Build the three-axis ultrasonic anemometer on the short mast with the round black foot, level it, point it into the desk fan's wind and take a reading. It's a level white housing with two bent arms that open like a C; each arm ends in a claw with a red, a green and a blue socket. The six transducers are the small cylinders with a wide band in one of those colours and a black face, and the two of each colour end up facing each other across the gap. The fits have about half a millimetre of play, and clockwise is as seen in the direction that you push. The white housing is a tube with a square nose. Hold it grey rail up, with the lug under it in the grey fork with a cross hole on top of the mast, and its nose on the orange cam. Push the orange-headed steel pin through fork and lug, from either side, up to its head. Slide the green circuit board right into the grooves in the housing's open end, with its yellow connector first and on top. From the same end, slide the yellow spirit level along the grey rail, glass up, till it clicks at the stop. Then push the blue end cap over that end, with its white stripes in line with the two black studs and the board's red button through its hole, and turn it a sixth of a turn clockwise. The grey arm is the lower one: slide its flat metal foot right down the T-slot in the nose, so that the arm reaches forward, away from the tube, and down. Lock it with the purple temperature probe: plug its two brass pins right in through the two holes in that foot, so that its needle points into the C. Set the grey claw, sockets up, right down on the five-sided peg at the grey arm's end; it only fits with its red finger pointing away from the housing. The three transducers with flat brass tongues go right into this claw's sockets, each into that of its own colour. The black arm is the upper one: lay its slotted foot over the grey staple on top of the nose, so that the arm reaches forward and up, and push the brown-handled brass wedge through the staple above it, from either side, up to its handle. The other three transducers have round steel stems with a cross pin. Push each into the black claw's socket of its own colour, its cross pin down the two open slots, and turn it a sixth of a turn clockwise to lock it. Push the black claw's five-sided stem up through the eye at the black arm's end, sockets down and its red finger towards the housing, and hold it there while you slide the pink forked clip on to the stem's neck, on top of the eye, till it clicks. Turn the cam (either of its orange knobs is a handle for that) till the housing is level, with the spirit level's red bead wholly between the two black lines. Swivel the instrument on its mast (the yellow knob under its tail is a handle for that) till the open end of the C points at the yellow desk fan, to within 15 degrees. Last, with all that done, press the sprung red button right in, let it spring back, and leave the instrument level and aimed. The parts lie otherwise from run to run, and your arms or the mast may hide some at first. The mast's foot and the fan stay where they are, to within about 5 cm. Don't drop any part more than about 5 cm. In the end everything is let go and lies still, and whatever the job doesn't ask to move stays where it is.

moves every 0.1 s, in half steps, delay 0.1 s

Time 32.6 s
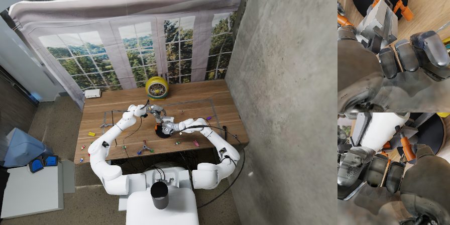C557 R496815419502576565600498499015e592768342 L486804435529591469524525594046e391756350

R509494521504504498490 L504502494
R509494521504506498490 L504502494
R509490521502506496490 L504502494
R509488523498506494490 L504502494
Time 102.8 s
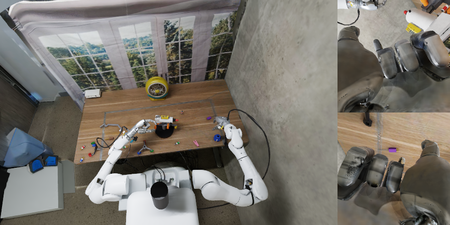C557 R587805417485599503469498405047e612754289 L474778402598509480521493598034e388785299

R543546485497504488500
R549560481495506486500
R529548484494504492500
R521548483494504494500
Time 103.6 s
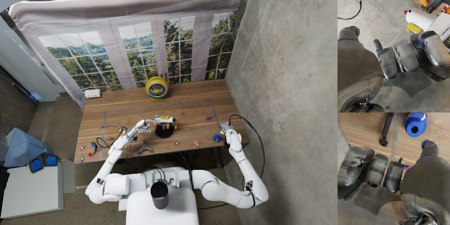C557 R600820412499600501463500407047e611754286 L474778402598509480521493598034e388785299

R511530491498502496500
R509524491
R502522492
R500522494
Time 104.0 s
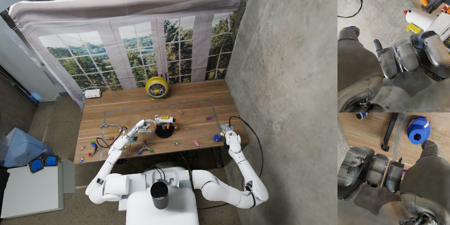C557 R602823411501600500462501407047e611754286 L474778402598509480521493598034e388785299

R498524496
R500524496
R500520498
R498512498
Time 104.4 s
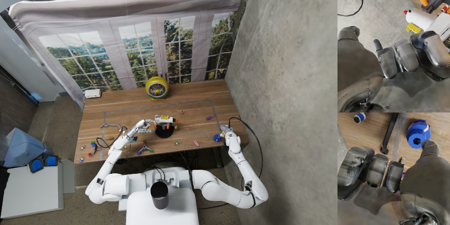C557 R603827411501600500462500408047e611755286 L474778402598509480521493598034e388785299

R496506500
R498504500
R498504500
R498504500
R498504500
R498504500
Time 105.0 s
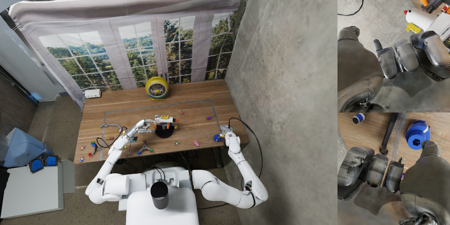C557 R602828411501600499462500407047e611755286 L474778402598509480521493598034e388785299

hold
hold
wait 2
R500518498
R500534498498502500500
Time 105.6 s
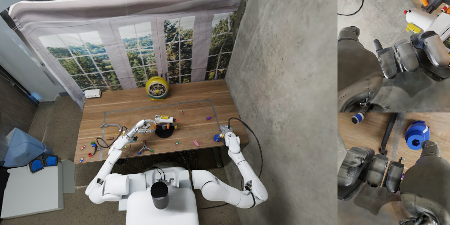C557 R602828411501600500462500407047e611755287 L474778402598509480521493598034e388785299

R498540496
R496530498500502500500
R498522500
R498520498
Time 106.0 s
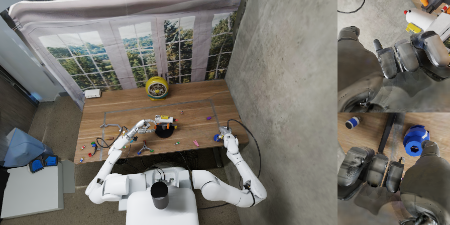C557 R602834411502600499461500408047e611756288 L474778402598509480521493598034e388785299

R500518498
R500518498
R500512500
R498512500498500500496
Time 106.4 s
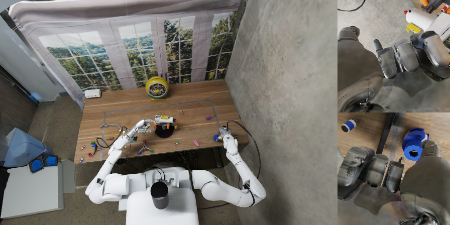C557 R602838411502600499461500408047e610757288 L474778402598509480521493598034e388785299

R498514500
R500510500500500500460
R500504498500502500460
R500502498500500500467
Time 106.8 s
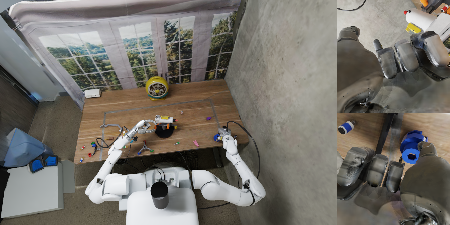C557 R602840411502600499461500408035e610758289 L474778402598509480521493598034e388785299

R498502500500500500467
R498500500500500500467
hold
hold
hold
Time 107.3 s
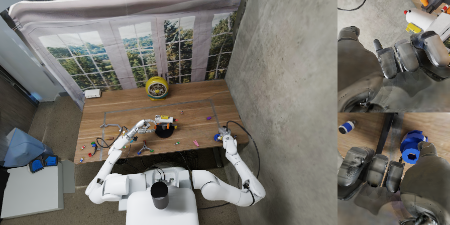C557 R602839411502600499460500408035e610758289 L474778402598509480521493598034e388785299

hold
R500490498
R500478498
R502460502
R504448506
R494466494489496509490
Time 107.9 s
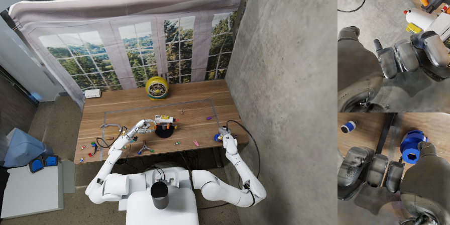C557 R601836410502600498461499408035e611756288 L474778402598509480521493598034e388785299

R483488479475492519490
R485494475469492520490
R489486485471492518490
R489482489473492518490
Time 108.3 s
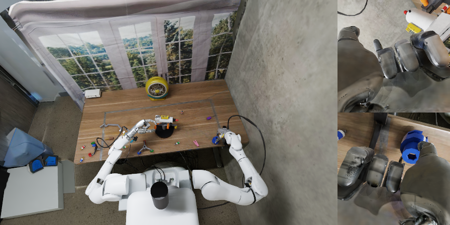C557 R597835404489597479467476409035e612753292 L474778402598509480521493598034e388785299

R489484489471492520490
R487488483469494522490
R491486487469496520490e496504558
R491482489471498520490e492514558
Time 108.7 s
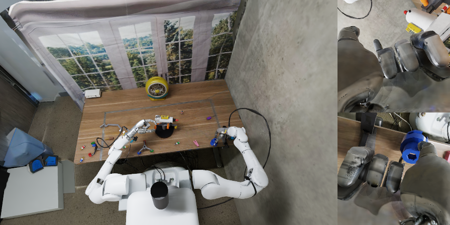C557 R594833399477587457477452416035e613749303 L474778402598509480521493598034e388785299

R484478495472500524490
R488474497472500526490
R492472498472502524490
R492466502474506526490
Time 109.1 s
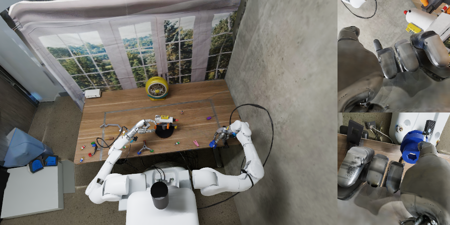C557 R591830394463570439487431429035e612751314 L474778402598509480521493598034e388785299

R488462503474508528490
R490454505478512531490e500458558
R498448504478514527490
R510444505485520523490
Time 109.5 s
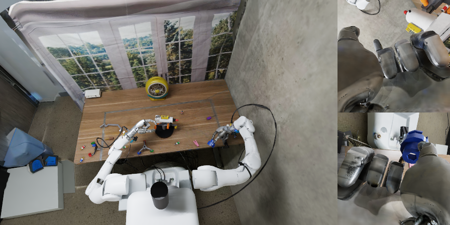C557 R587822394446548431500418443035e611748324 L474778402598509480521493598034e388785299

R506436506490526527490
R507436508502528526490
R505442510509528523490
R504450508515526519490
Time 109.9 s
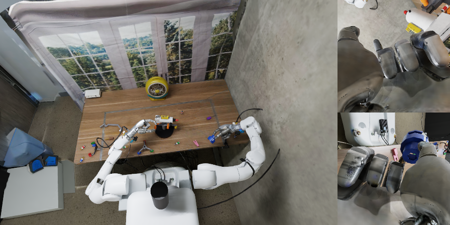C557 R586810396427533441508417444035e613740324 L474778402598509480521493598034e388785299

R499452512521526517490
R493452514529526518490e507500422
R491448515535530520490e508512406
R489442519541532523490e506534394
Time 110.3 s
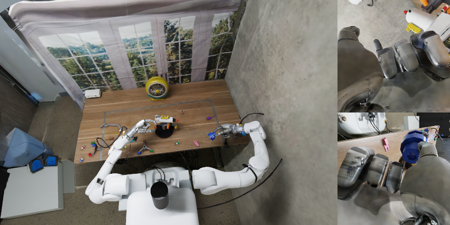C557 R585803398417531454507424435035e614739315 L474778402598509480521493598034e388785299

R493438522545534523490e503552384
R499438522549534523490e497560388
R503442518547532521490e490560403
R497458514541524517490
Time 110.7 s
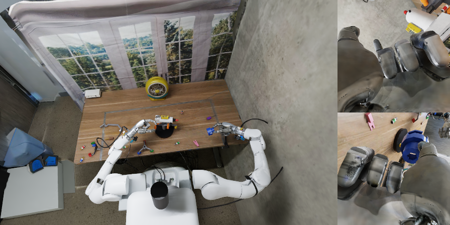C557 R582795403407529478503445417035e614747300 L474778402598509480521493598034e388785299

R489468517537518514490
R485472519537516514490
R483476519537514514490
R479482519537512514490
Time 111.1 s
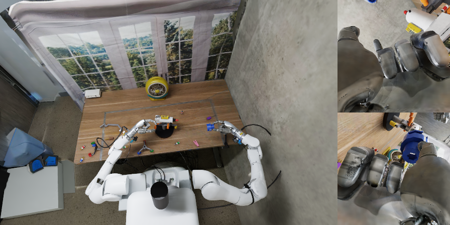C557 R580789406403523497495468405035e610758290 L474778402598509480521493598034e388785299

R479482521537512514490
R464482532533510512490
R447482543527510512490
R460484532518504507490
